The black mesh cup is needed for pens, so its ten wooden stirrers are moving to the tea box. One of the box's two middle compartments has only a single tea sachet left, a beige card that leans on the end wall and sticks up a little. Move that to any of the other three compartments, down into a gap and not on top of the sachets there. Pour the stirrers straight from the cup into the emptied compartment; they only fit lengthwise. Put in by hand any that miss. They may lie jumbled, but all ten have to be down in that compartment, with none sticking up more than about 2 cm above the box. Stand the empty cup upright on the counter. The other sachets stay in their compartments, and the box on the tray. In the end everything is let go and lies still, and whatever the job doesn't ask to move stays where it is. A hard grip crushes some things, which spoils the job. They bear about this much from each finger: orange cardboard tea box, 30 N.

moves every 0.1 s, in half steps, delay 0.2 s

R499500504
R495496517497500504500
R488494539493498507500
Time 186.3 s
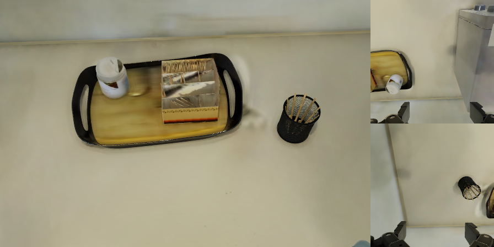C558 R616612343499589546400498502087 L386610346501588548400500502088

R479490568488496510500
R464492600484494514500
R444498633479494515500
R419512665475494514500
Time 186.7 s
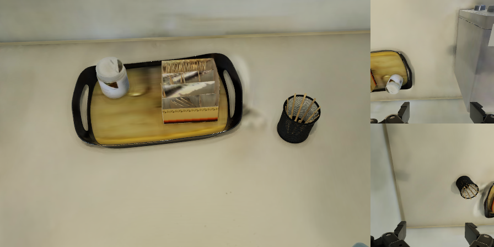C558 R615612347496590544400495502087 L386610346501588548400500502088

R386530695472492514500
R344554716468492511500
R367550673474494508500
R328572679473494506500
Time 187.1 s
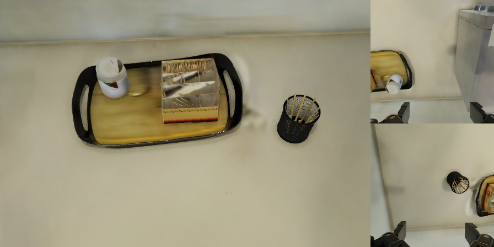C558 R607613365489593534401489500087 L386610346501588548400500502088

R287598681471494502500
R319584643478494501500
R272612646476494496500
R324588604483496495500
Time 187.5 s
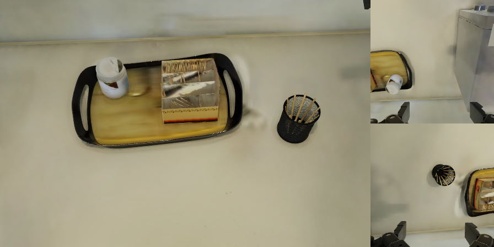C558 R587621387486596523401486498087 L386610346501588548400500502088

R273618606481494493500
R322592575485496494500
R265626574483496491500
R318600552487496494500
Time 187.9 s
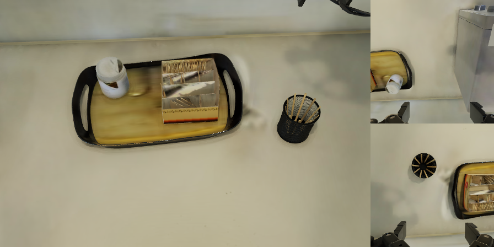C558 R563633402487598514401487497087 L386610346501588548400500502088

R264634544485496490500
R317604528489496492500
R271634516490496488500
R324604509493496491500
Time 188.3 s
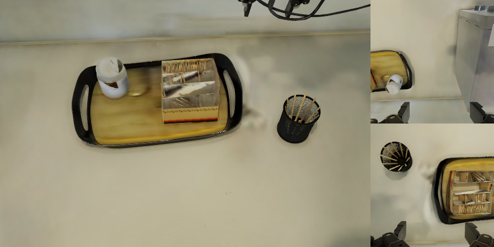C558 R539646409490599507401490496087 L386610346501588548400500502088

R288630495492496489500
R272644480492496489500
R315618479493496491500
R315622469496496489500
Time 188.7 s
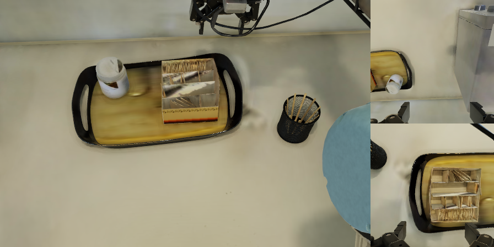C558 R515660410494600503400494495087 L386610346501588548400500502088

R338610464495496491500
R369590469497498491500
R407564475499498494500
R444540485
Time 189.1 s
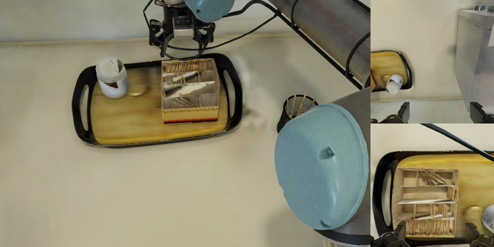C558 R495674408498600500400498494087 L386610346501588548400500502088

R469520493
R484510497
R492504499
hold
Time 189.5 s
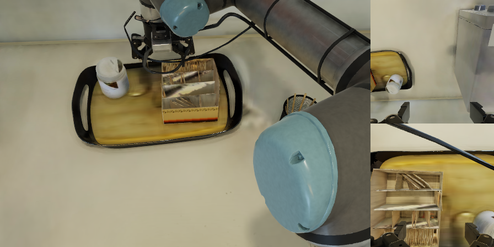C558 R484681405500600500400500493087 L386610346501588548400500502088

hold
hold
hold
hold
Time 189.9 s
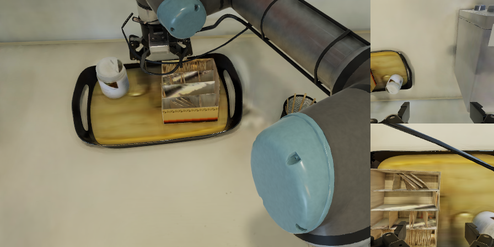C558 R483682404500600500400500493087 L386610346501588548400500502088

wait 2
R499508494499500496460
R496516487499500492460
R493524483500500490460
R487530480500500488490
R487530480500500486460
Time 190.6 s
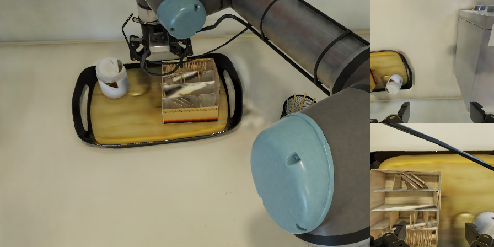C558 R483682404502600500400502493082 L386610346501588548400500502088

R487530480500500486463
R487528480502500488476
R489524482502500488479
R488522484502500490485
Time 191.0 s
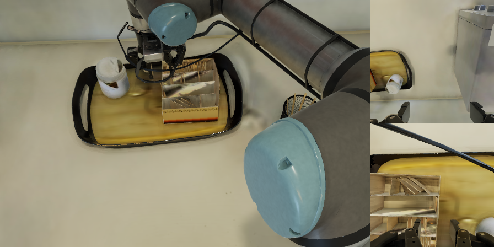C558 R482685402507600500400507493044 L386610346501588548400500502088

R490522484499500492495
R492520487499500492500
R496520489499500492500
R497516493501500492500
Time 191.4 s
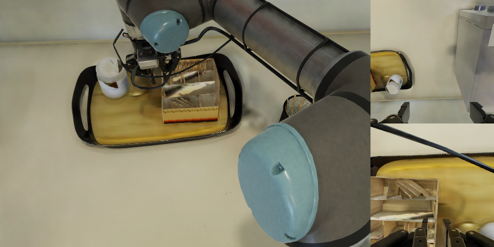C558 R481688400511599501401511493025 L386610346501588548400500502088

R499516496501500494500
R500516498501500494500
R500516498
R500514498501500494500
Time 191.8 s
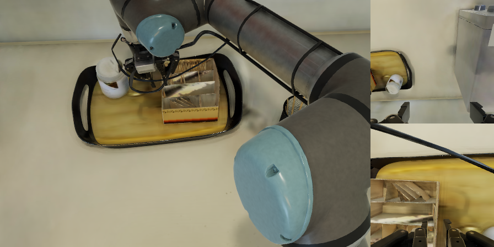C558 R481690399514599501401514493026 L386610346501588548400500502088

R500514500
R500512498499500494500
R500512500
R500510498
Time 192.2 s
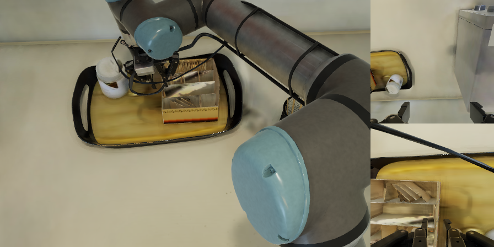C558 R481691399516599501402516493026 L386610346501588548400500502088

R500510498501500496500
R500510498
R500510498501498496500
R500512498
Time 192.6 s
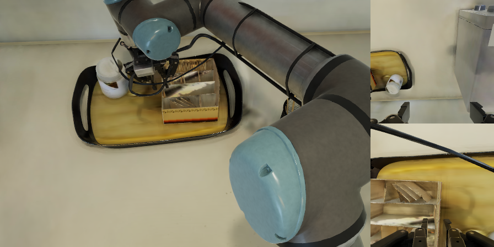C558 R481692399517598501402517493026 L386610346501588548400500502088

R500514498499500494500
R500514498
R500512498
R498508500
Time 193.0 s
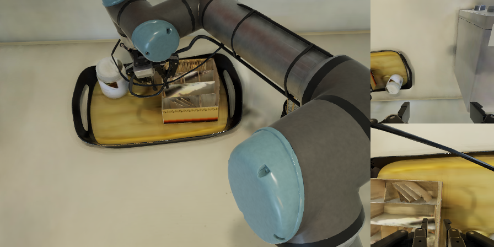C558 R481693399519598501402519493026 L386610346501588548400500502088

R498506500
R498504500
hold
hold
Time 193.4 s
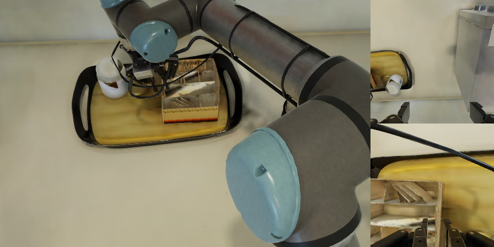C558 R481694399520598501402521493026 L386610346501588548400500502088

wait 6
R500500500500500500473
R500500500500500500473
R500500500500500500473
hold
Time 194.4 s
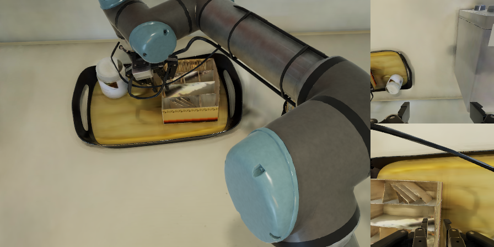C558 R481694399521598501402521493026 L386610346501588548400500502088

R500500500500500500483
hold
hold
hold
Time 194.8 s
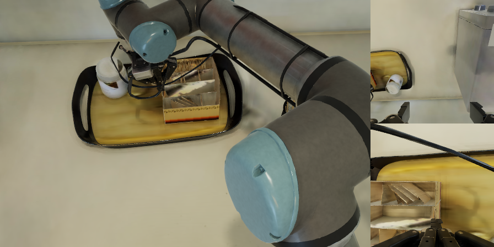C558 R481694399521598501402521493001 L386610346501588548400500502088

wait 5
R502488500
R502476500
R504448499
R508422501
R518398503
R528384504
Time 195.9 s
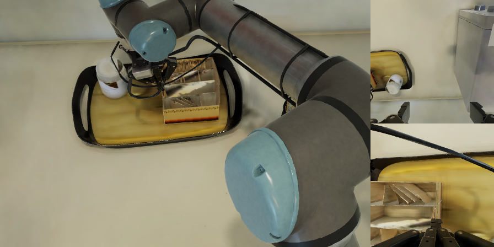C558 R481693399521598500402521493001 L386610346501588548400500502088

R532394505
R534406505
R526432504
R517454505
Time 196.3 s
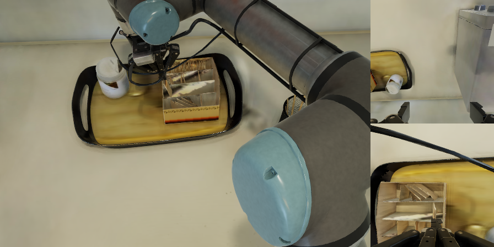C558 R484681399521598500402521493001 L386610346501588548400500502088

R512470504
R506482503
R504486503
R504490503
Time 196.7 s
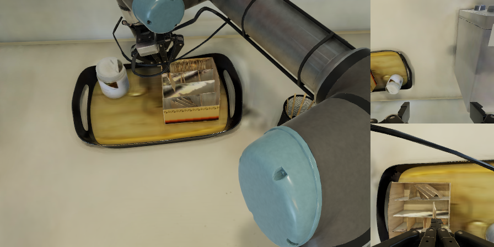C558 R486676399521598500402521493001 L386610346501588548400500502088

R502490502
R502494502
R502496502
R500500500
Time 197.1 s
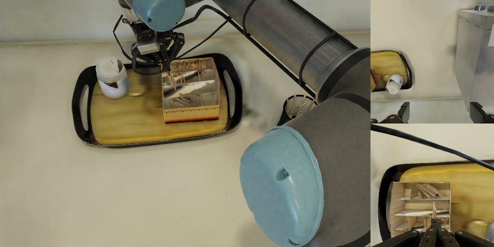C558 R486674399521598501402521493001 L386610346501588548400500502088

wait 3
R511502496500498500499
R522502489
R533502485500496500499
R541502484
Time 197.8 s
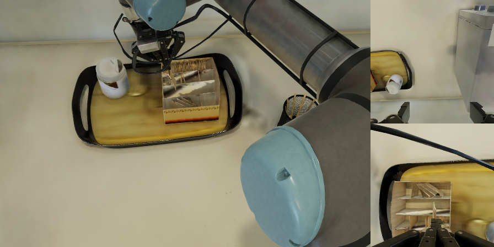C558 R487674399521598501402521493001 L386610346501588548400500502088

R543502483
R546502481500496500499
R548500481
R543500483500496500499
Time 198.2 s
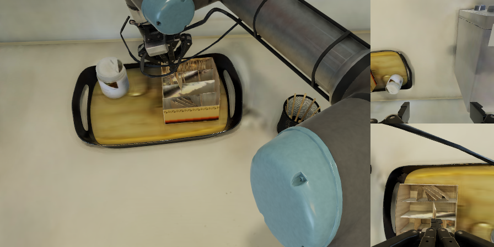C558 R491674398521598502403521491001 L386610346501588548400500502088

R543502483
R545504483
R545506483
R547508483
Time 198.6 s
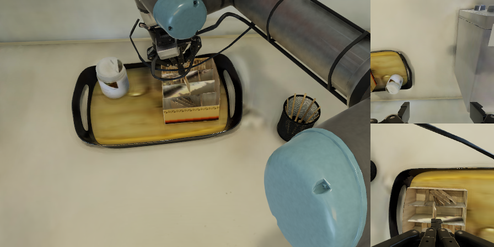C558 R496674396520598502403521490001 L386610346501588548400500502088

R547508483
R547510483
R548510481
R541508484
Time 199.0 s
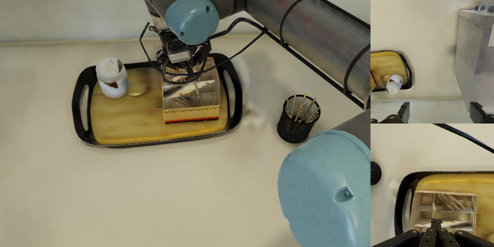C558 R502674394520598502403520490001 L386610346501588548400500502088

R534518489
R527526494
R521536497
R518542499
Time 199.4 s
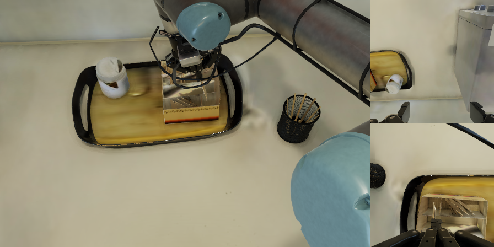C558 R507676392520598502403520490001 L386610346501588548400500502088

R514538498
R510538500
R506538499
R504538499
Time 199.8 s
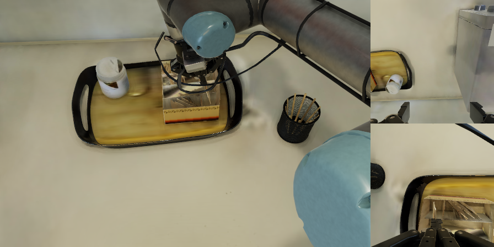C558 R509680392520598502403520490001 L386610346501588548400500502088

R502540498
R502538498
R502536500
R502534500
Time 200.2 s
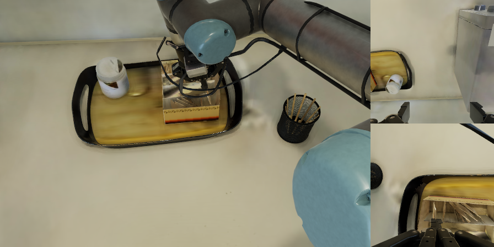C558 R509683392520598502403520490001 L386610346501588548400500502088

R502530500
R502528498
R502526498
R500524498
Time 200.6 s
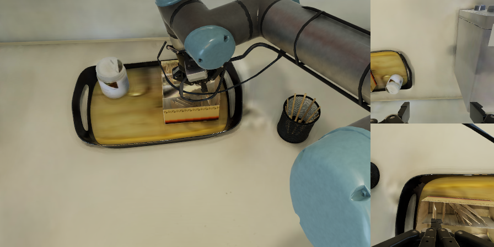C558 R509687392520598502403520490001 L386610346501588548400500502088

R500522498
R500522498
R500520498
R500518498
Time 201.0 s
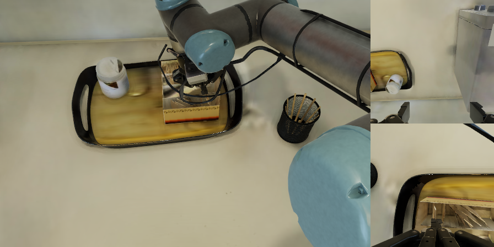C558 R509689392520598502403520490001 L386610346501588548400500502088

R500518498
R500516498
R500516498
R500516498
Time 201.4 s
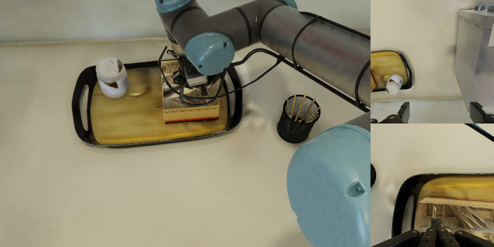C558 R509690392520598502403520490001 L386610346501588548400500502088

R500516498
R500514498
R500514498
R500514498
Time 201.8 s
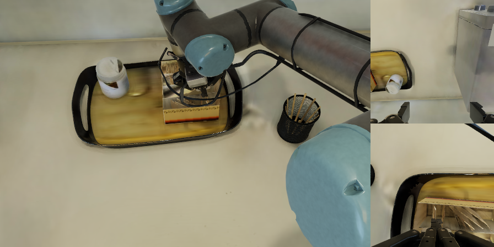C558 R509691392520598502403520490001 L386610346501588548400500502088

R500516498
R500516498
R500514498
R500512498
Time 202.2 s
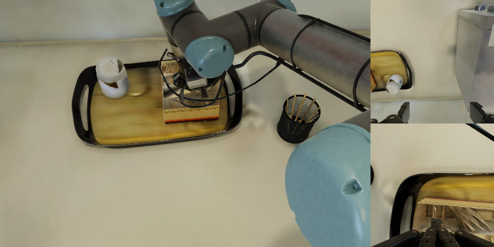C558 R509692392520598502403520490001 L386610346501588548400500502088

R500510498
R500508498
R500506500
R500504500
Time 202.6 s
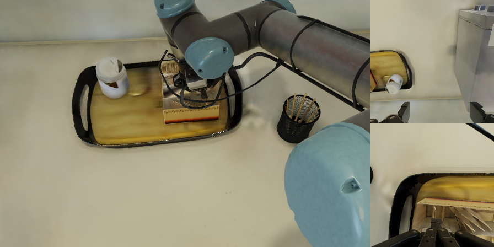C558 R509693392520598502403520490001 L386610346501588548400500502088

hold
hold
hold
hold
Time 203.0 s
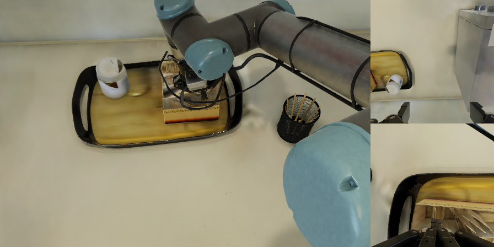C558 R509694391520598502403521490001 L386610346501588548400500502088

hold
R500496500500500500540
R500498500500500500540
R500498500500500500540
R500498500500500500540
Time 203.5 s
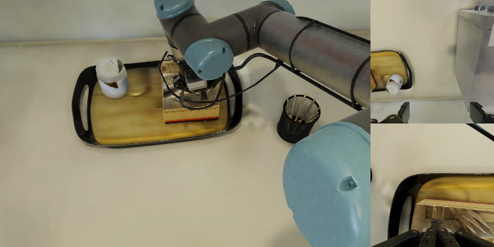C558 R509694391521598502403521490001 L386610346501588548400500502088

R500482500500500500540
R500464500500500500540
R507436497506504499540
R511410494513508496540
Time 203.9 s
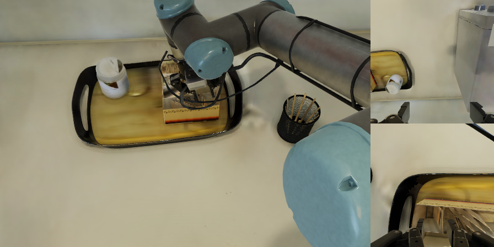C558 R509694391521598502403521490038 L386610346501588548400500502088

R522396489525516494540
R529390482536522492529
R538392478542526490515
R543392474546530489507
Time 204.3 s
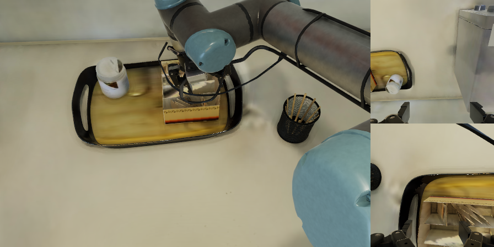C558 R511684391522597506403522494076 L386610346501588548400500502088

R538406478542528490500
R534420479538524492500
R523446485525516496500
R516466490517510497500
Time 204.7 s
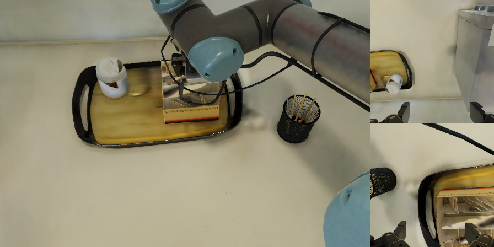C558 R515672389528594520404526509087 L386610346501588548400500502088

R509482493508506499500
R505492497
R503496496
hold
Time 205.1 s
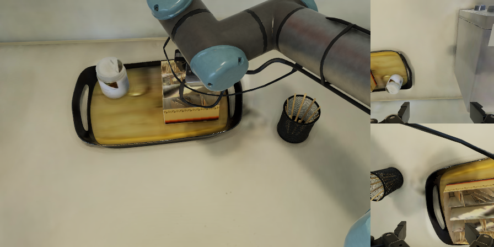C558 R517666387531592526405527517087 L386610346501588548400500502088

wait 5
R504508501502502498500
R514528500509510493500
R533556499520520487500
R554586494533532481500
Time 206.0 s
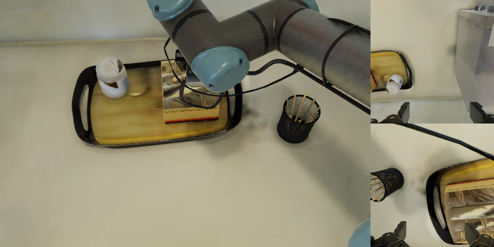C558 R518666387531591526405527517087 L386610346501588548400500502088

R577612484548544477500
R598624467563552476500
R615622449575556473500
R627610429585558475500
